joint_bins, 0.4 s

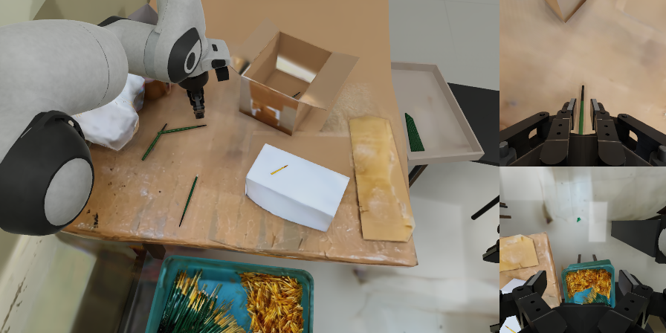R joints 1 -40 0 -152 -1 113 45, 336 -308 322, 0 -1 -100, -100 -1 0, 85. L joints -6 48 1 -79 -1 127 14, 728 244 77, -1 0 -100, -89 -45 1, 18. Camera 162 -22 816, 50 12 -86, 23 -97 0

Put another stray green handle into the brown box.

128 128 128 128 128 128 128 255 128 143 128 132 128 139 133 55
